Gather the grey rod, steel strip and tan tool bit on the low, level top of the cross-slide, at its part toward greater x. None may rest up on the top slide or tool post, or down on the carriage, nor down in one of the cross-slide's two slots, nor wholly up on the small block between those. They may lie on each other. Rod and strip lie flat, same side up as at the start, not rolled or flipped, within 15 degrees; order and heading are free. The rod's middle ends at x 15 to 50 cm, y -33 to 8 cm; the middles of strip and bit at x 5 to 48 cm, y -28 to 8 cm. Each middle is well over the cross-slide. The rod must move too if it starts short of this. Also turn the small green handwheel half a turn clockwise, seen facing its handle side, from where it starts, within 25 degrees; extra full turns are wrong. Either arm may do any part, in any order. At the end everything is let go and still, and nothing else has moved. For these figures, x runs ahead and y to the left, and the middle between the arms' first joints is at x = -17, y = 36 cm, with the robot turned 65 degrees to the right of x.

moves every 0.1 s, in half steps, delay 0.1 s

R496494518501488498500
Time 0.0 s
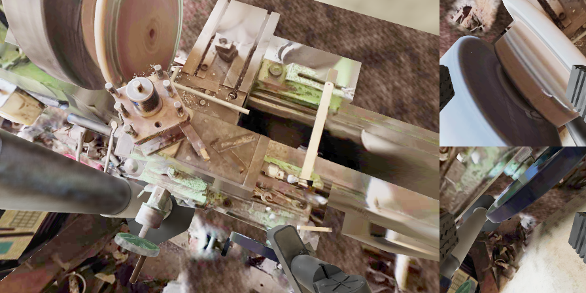C572 R534654228499600502542502409080e477634192 L443575415501600502544501410080e386464360

R492488532501478498500 L496500505
R484474568502456496500 L496500505
R479462596501438494500
R475458614502430492500
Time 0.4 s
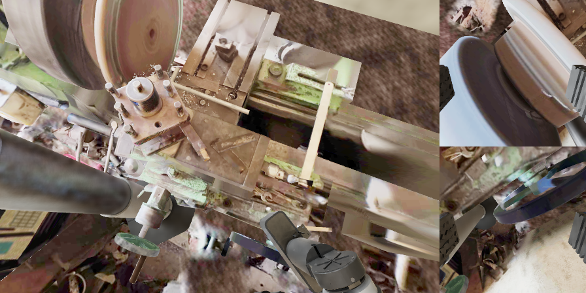C572 R531649238501600503563502422080e480632195 L443575415501600502544501410080e386464360

R473458620503426493500
R471470623505426494500e532462539
R469480627506426496500e529462542
R466490625507426499500
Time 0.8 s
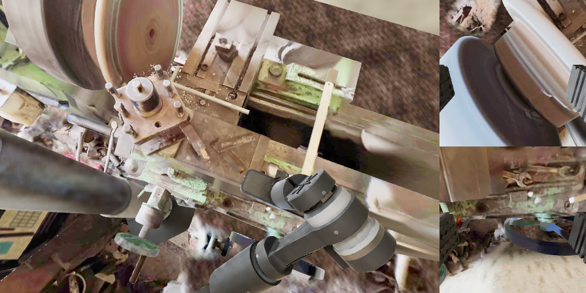C572 R525642264503600508594500466080e485624204 L443575415501600502544501410080e386464360

R465496627509426500500
R463498626507426499500
R462498628507426499500
R462498628507426499500
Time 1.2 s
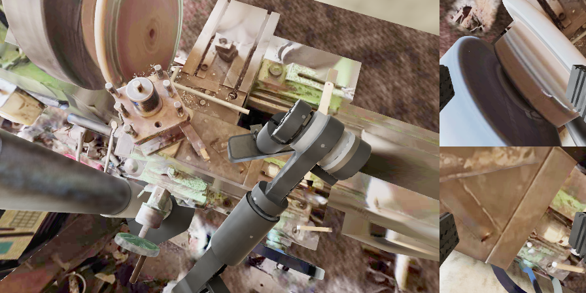C572 R518641291498599515598499522080e488616216 L443575415501600502544501410080e386464360

R463498626507428499500
R462498628506428501500
R461500625506428501500
R457514610506442501500
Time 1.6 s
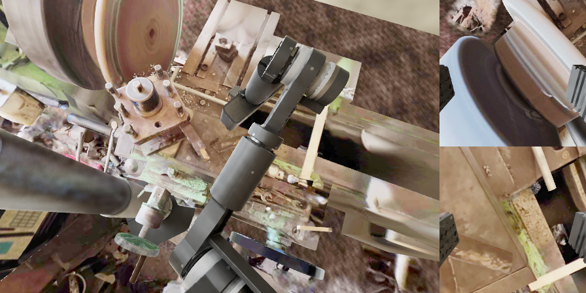C572 R511641318489598517571496570080e489605232 L443575415501600502544501410080e386464360

R452528597504454500500
R447544579502464501500
R445552565501476503500
R458544542501484503500
